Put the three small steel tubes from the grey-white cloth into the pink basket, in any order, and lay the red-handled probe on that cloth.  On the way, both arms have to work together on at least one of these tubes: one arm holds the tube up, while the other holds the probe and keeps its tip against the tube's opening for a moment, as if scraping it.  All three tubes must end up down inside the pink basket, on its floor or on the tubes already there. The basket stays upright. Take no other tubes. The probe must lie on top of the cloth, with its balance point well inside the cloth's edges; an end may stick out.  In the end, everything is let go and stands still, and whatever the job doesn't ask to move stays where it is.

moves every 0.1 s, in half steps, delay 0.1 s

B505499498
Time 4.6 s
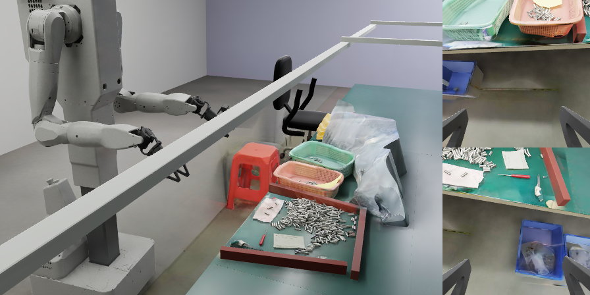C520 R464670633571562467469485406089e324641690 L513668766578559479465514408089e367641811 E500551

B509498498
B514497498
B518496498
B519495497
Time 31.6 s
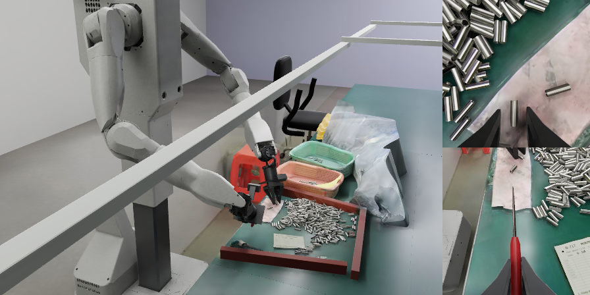C520 R531698606530562573593500462010e420621596 L559715666518585450406499465025e511609775 E500551

L500500500
hold
hold
hold
L501500502500500500476
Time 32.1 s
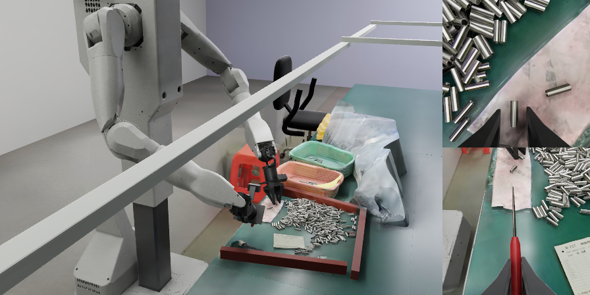C520 R531698606530562573593500462010e420621596 L559715666518585450406499465025e511609775 E500551

L501500502500500500476
L494500501499500503489
L495502503501500502495
L495496503501500502495
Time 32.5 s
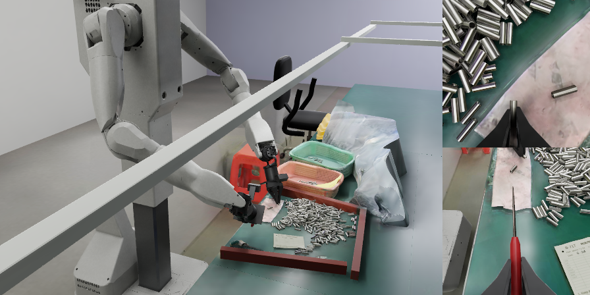C520 R531698606530562573593500462010e420621596 L560715666519585451407501464006e512609775 E500551

L496490502501500502495
L498492501
L506496504
L511496506
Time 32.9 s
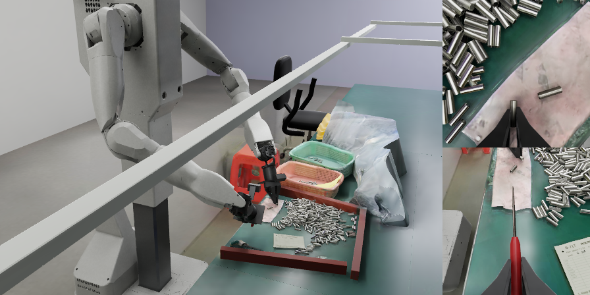C520 R531698606530562573593500462010e420621596 L558714664517585450406499466006e511609775 E500551

L511496506
L509496505
L505498502
hold
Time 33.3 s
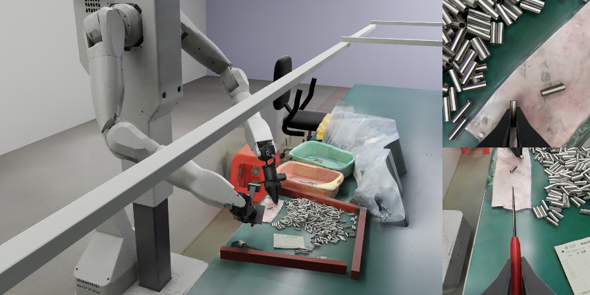C520 R531698606530562573593500462010e420621596 L558714665517585450406499465006e512608776 E500551

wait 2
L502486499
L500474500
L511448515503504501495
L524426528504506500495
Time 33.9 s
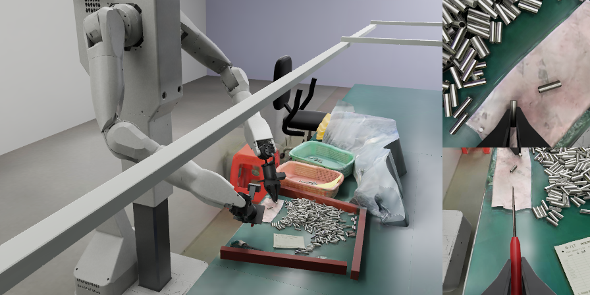C520 R531698606530562573593500462010e420621596 L557712666516586451406499466006e512607778 E500551

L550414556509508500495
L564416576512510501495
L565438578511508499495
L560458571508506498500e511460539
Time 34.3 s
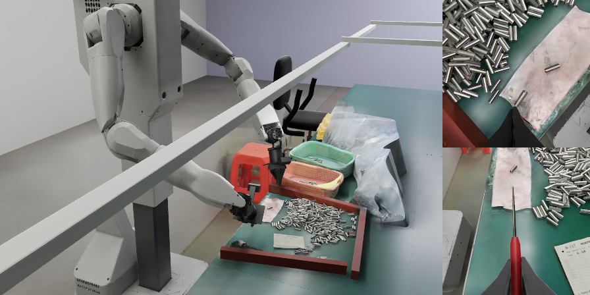C520 R531698606530562573593500462010e420621596 L564696675511588455404498472000e518597787 E500551

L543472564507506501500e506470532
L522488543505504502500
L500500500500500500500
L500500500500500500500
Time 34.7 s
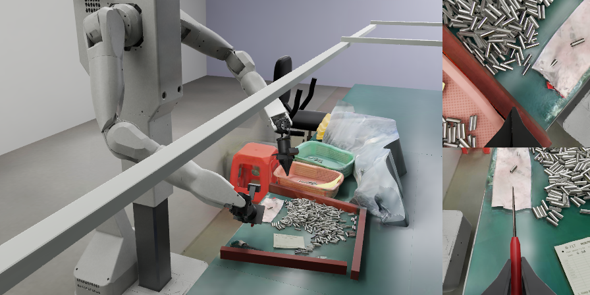C520 R531698606530562573593500462010e420621596 L573692687510590459403499474000e519591793 E500551

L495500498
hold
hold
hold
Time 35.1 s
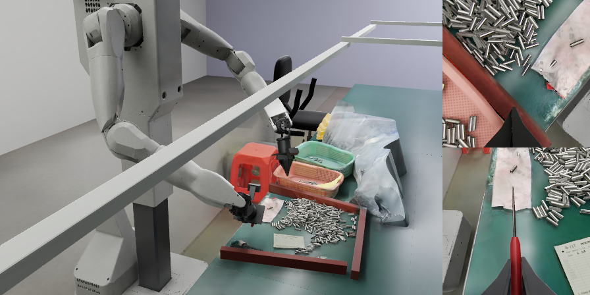C520 R531698606530562573593500462010e420621596 L572692686510590458403499475000e519591792 E500551

L495500494500504500525
L493500490503508501525
L486500480504518500519
L481500465504528500500
L476502449504534500500
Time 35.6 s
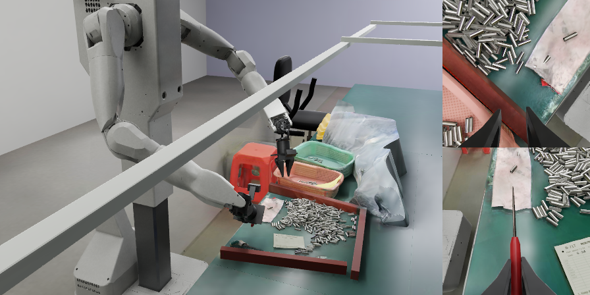C520 R531698606530562573593500462010e420621596 L569693685505592461401498484024e521590790 E500551

L477504445504538498500
L478510444505540497500
L478518448505540497500
L483528453505540497500
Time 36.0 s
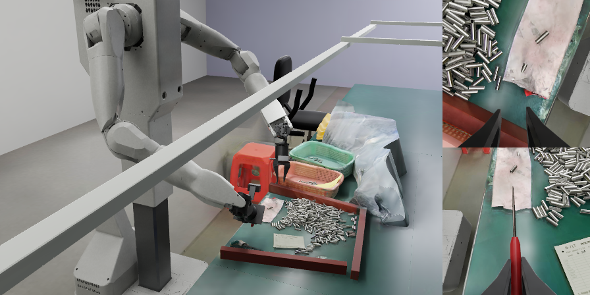C520 R531698606530562573593500462010e420621596 L563696677495594465401499511024e525590781 E500551

L485532458505536497500e500526443
L494520472503522497500e490530465
L489524481502518499500
L483536497504522500500
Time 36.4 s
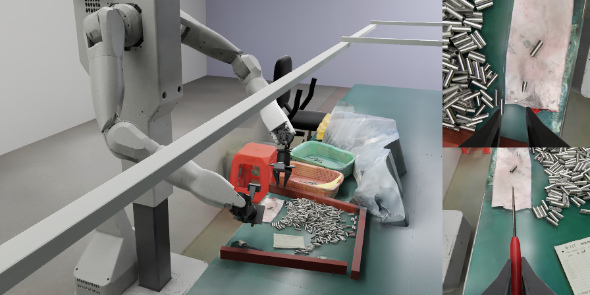C520 R531698606530562573593500462010e420621596 L562700670491595470405501532024e527593771 E500551

L495534498504520498500
L496516486500514500500e487522482
L500508485499510498500e485522487
L496514491499510498500
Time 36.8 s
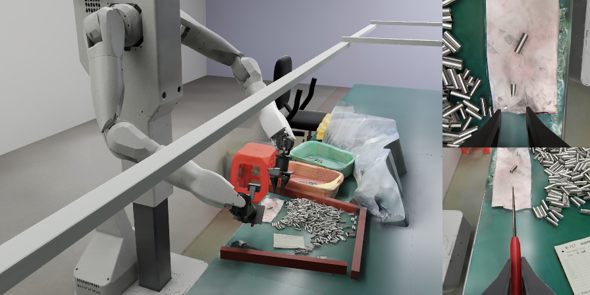C520 R531698606530562573593500462010e420621596 L561705670488596474410500543024e526595767 E500551

L486524502503512501500
L490522502503510501500
L497512495
L497510495e486518493
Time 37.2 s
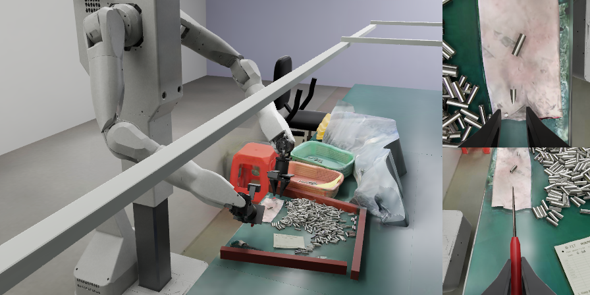C520 R531698606530562573593500462010e420621596 L560709670487596475412500548024e525597765 E500551

L497506495e486518498
L491508500
L488508503
L491504500
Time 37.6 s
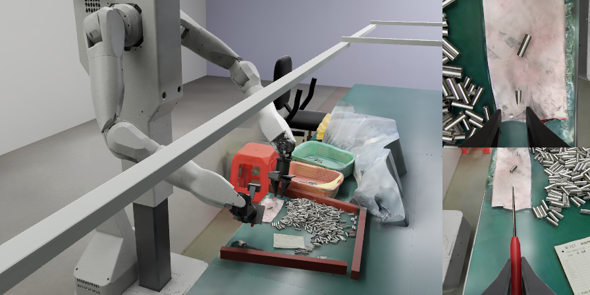C520 R531698606530562573593500462010e420621596 L561709670487596475412501548024e524599764 E500551

hold
hold
L495506498
L495512498
L495516498
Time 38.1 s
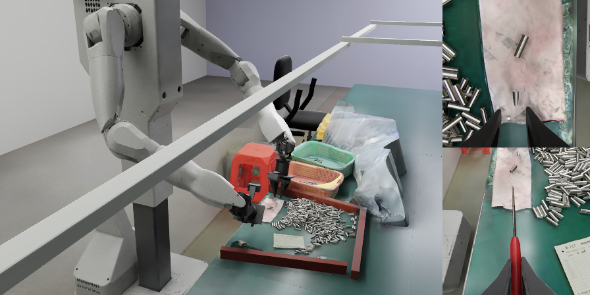C520 R531698606530562573593500462010e420621596 L560710670487596475413501549024e523599764 E500551

L495516498
L495512498
L497512499
L499514498
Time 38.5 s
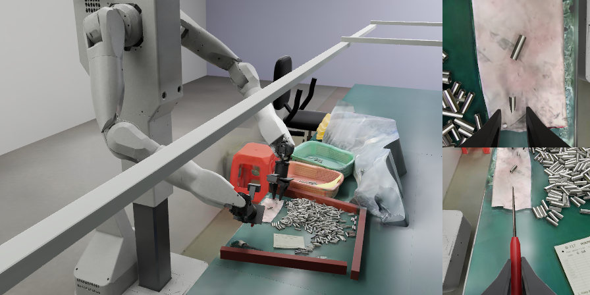C520 R531698606530562573593500462010e420621596 L559712670486596475413500549024e522601763 E500551

L500514500
L497510499
L496508497
L499508498
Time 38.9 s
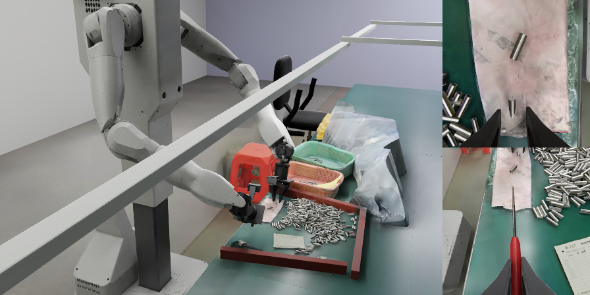C520 R531698606530562573593500462010e420621596 L559714670486596475413500549024e522601762 E500551

L500508500
L497508499
L500508500e489512496
L500508500e489512496
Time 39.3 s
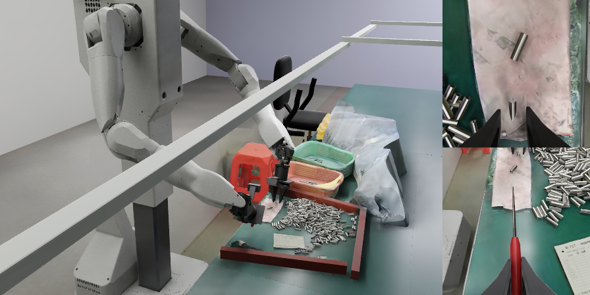C520 R531698606530562573593500462010e420621596 L559715670486596475413500549024e522602761 E500551

L496514502
L500500500
L500500500
hold
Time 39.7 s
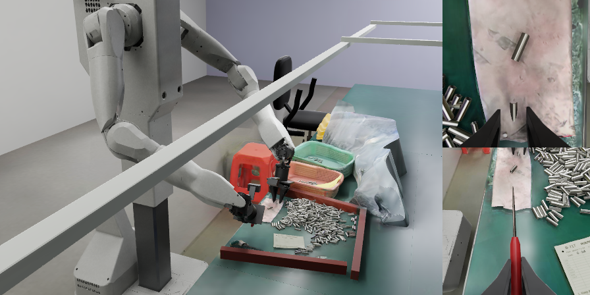C520 R531698606530562573593500462010e420621596 L559716669486596475413500549024e521603761 E500551

hold
L501502502500500500476
L502500504500500500476
L497502504501500502489
L497500504501500502495
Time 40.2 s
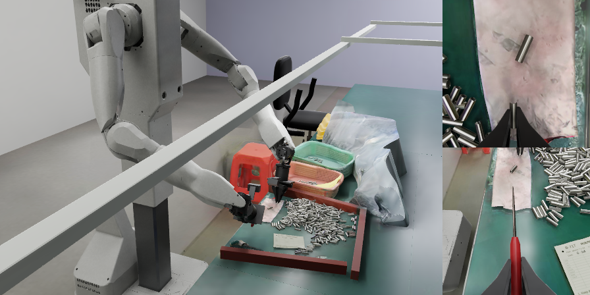C520 R531698606530562573593500462010e420621596 L560715669487596474413501549006e521603761 E500551

L497494504501500502495
L497490504500500500495
L499492503
L504494503
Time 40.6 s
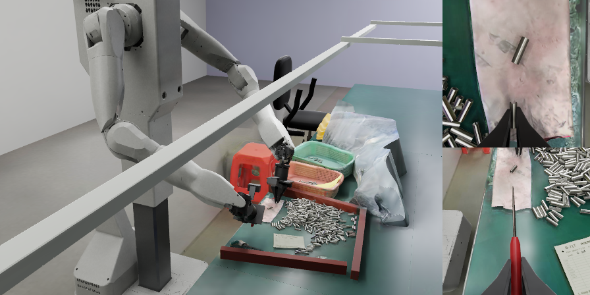C520 R531698606530562573593500462010e420621596 L559715669486596475413500549006e521603761 E500551

L507496501
L507496501
L507496501
L504498500
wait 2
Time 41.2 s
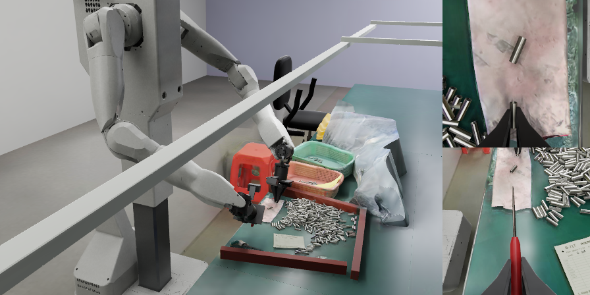C520 R531698606530562573593500462010e420621596 L559715669486596475413500549006e521603762 E500551

hold
L500486500
L500476500
L511448515500498500495
L523426525500494500495
L546416551500492500495
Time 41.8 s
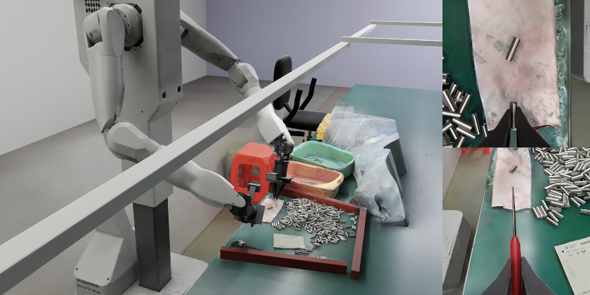C520 R531698606530562573593500462010e420621596 L558709670485596475413499549006e522600766 E500551

L563418570501490497495
L562442577501490497495
L552462573502492499495
L542472562500494500495
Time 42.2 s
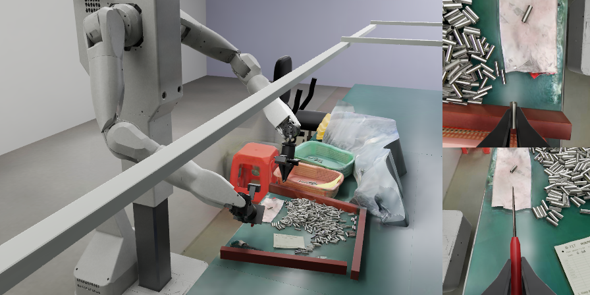C520 R531698606530562573593500462010e420621596 L569694683488596475410500543006e525592778 E500551

L523484536
L523488536498498501495
L532490545498496501495
L543488555e491496524
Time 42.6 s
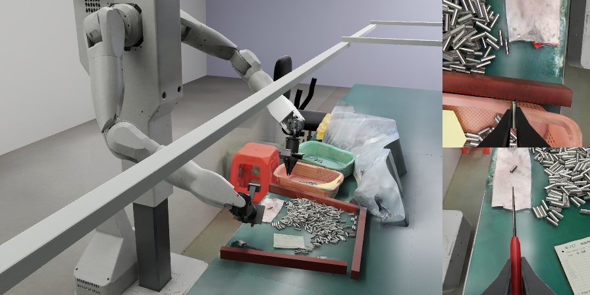C520 R531698606530562573593500462010e420621596 L574692691488596474409500542006e525589784 E500551

L538492549502494499495e491498519
L536508549501494497495
L527524554501496502495
L531526556501496502495
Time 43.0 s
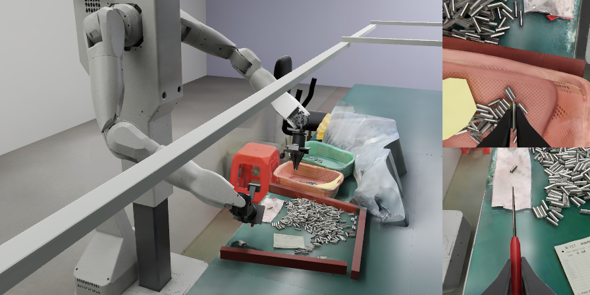C520 R531698606530562573593500462010e420621596 L583690701490596473407501538006e524588787 E500551

L523516540
L518528529500496500495
L519540526
L518546529500496500495
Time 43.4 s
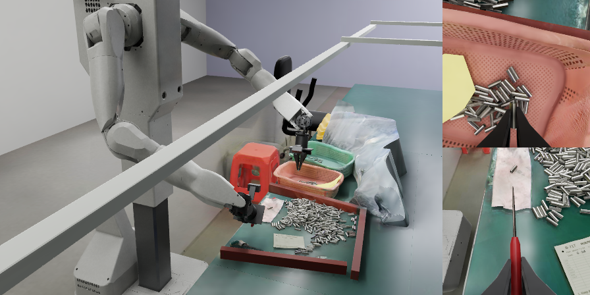C520 R531698606530562573593500462010e420621596 L589695710491596474406500535006e524589787 E500551

L508534518
L503530505
L498528496498500501495
L498528490
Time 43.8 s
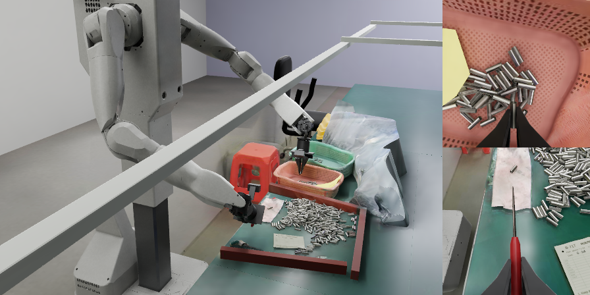C520 R531698606530562573593500462010e420621596 L592702715491596474406501533006e523591785 E500551

L495524494499498503495
L497520497
L498516496
L497516495
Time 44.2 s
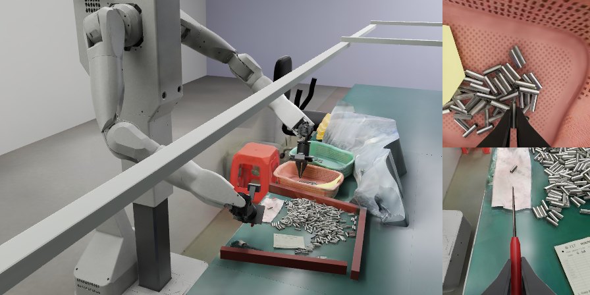C520 R531698606530562573593500462010e420621596 L592706715491596474405500532006e523594782 E500551

L497518493
L494516492
L495510494
L495506494
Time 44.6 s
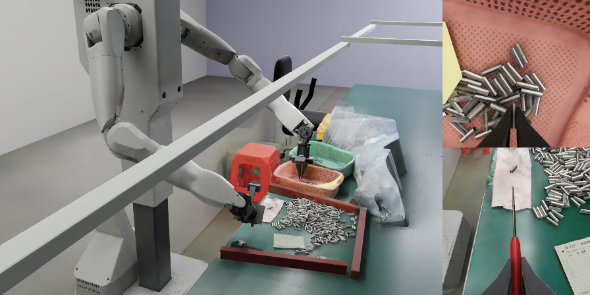C520 R531698606530562573593500462010e420621596 L592708715491596474405500532006e522595780 E500551

L497504495
L496502495
L497502493
L497502495
L496502495
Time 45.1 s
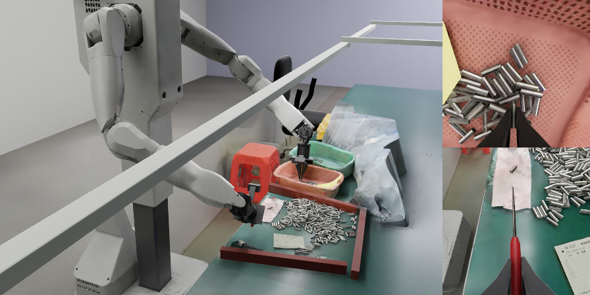C520 R531698606530562573593500462010e420621596 L592709715491596474405500532006e522595779 E500551

L497502497
hold
hold
hold
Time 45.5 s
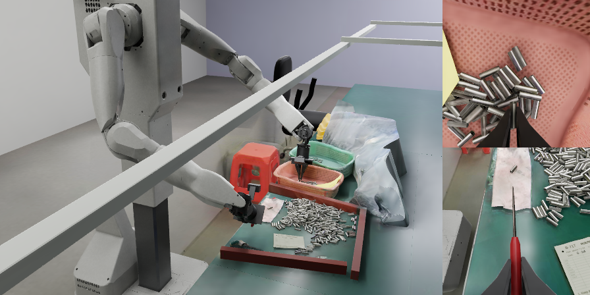C520 R531698606530562573593499462010e420621596 L592709715491596474405500532006e522595779 E500551

hold
L500498500500500500520
L500496500500500500520
L502484499500500500516
L500474500
L493450490500506500500
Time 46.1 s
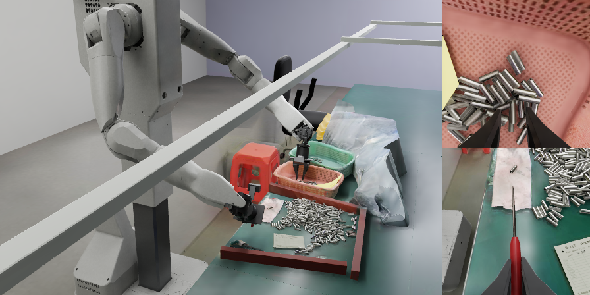C520 R531698606530562573593499462010e420621596 L590708713490596473406500533025e523594780 E500551

L492426488502512499500
L480420463501518497500
L468426440500522496500
L459452435501520497500
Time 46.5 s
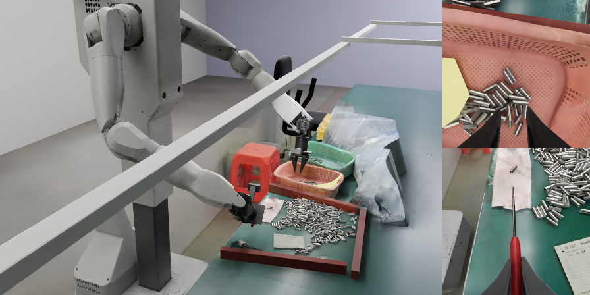C520 R531698606530562573593499462010e420621596 L586696707488596474409500542025e524589785 E500551

L456476434502518499500
L456488439503516501500
L474492463502508499500
L475494461500508500500e498512486
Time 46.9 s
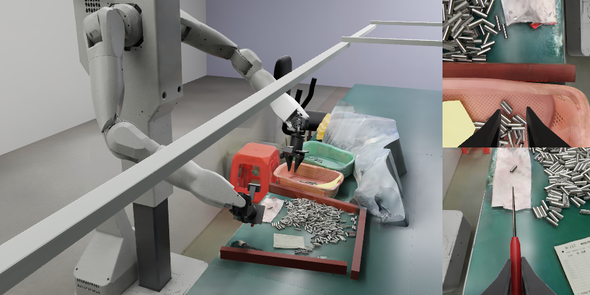C520 R531698606530562573593499462010e420621596 L577691695485596476415500552025e526588783 E500551

L471496452502512499500e498516477
L461502441502514499500
L466504456500510500500
L466506454500512500500
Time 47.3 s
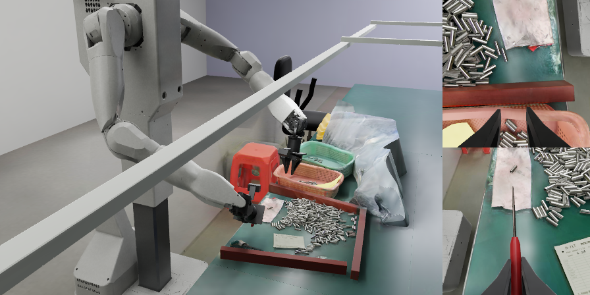C520 R531698606530562573593500462010e420621596 L572690686484596477419500558025e526590779 E500551

L467510452500512500500
L463514444502514499500
L473506457500510500500
L473510455500512500500
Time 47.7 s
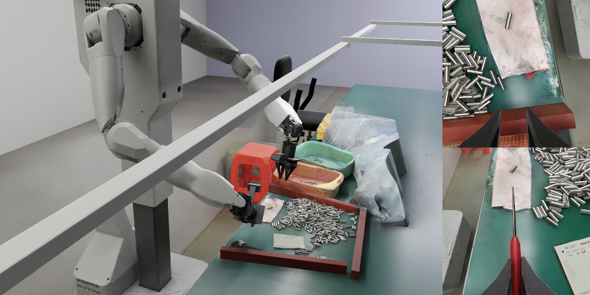C520 R531698606530562573593499462010e420621596 L565693677482596479424500565025e526593773 E500551

L467516449500514500500
L466524445502514499500
L473514457500510500500
L474520459500512500500
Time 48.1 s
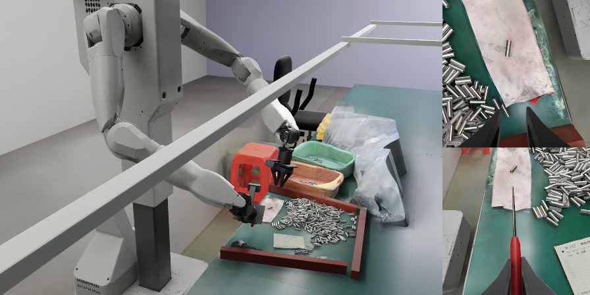C520 R531698606530562573593499462010e420621596 L559696668481596481429500571025e526596766 E500551

L476528463501512497500
L479534468501510497500
L478524471500508500500
L484522479500508500500
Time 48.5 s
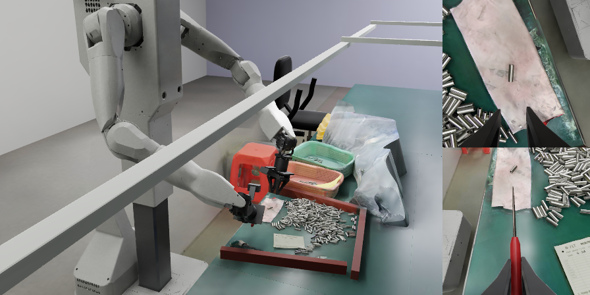C520 R531698606530562573593499462010e420621596 L554701662480596482435500576025e525598759 E500551

L493522485
L498522490502504499500
L496518495
L495514494e488514488
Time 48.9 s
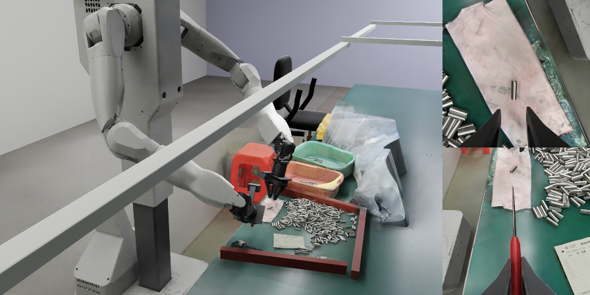C520 R531698606530562573593499462010e420621596 L552705658479596483437500578025e524600754 E500551

L495512494e489512490
L495516498
L496516500
L500514500
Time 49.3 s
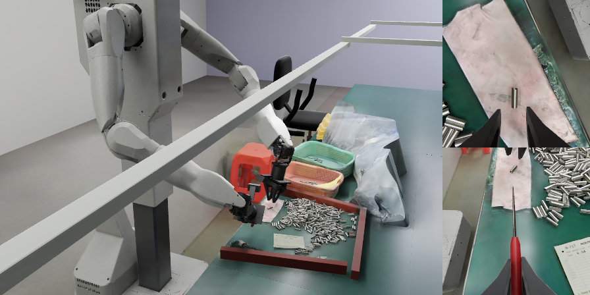C520 R531698606530562573593499462010e420621596 L551708657479596483438500578025e522602752 E500551

L500508500
hold
hold
hold
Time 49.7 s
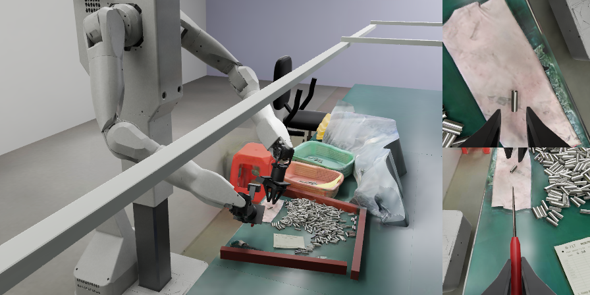C520 R531698606530562573593499462010e420621596 L551709657479596483438500578025e522603751 E500551

hold
L501506502
L500510500
L500514500
L497516499
L497512499
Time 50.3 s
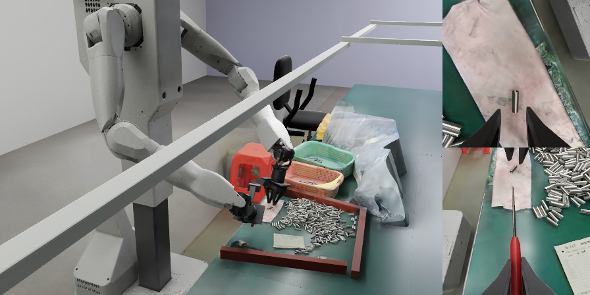C520 R531698606530562573593499462010e420621596 L552711657479596483438500578025e521603750 E500551

L497512499
L497514499
L498512501
L496510502
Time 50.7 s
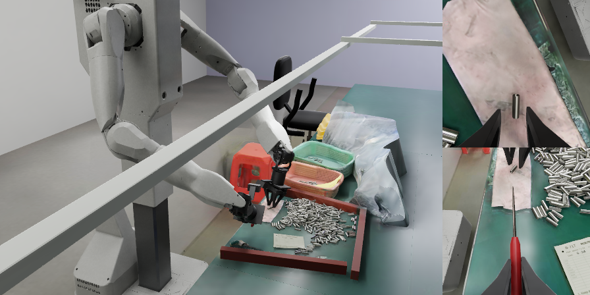C520 R531698606530562573593499462010e420621596 L552714657479596483438500578025e520604749 E500551

L498508501
L500508500
L500508500
L497506499
